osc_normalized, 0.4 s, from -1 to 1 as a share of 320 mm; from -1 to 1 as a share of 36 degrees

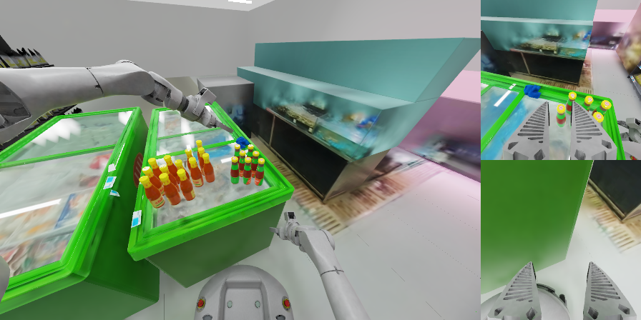R 435 -220 -78, 48 2 -88, 2 -100 -1, 118. L 700 88 439, 48 -59 -64, -78 -63 0, 49. Base. Camera 60 24 761, 77 0 -64, 0 -100 0

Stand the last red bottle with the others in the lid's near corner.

done
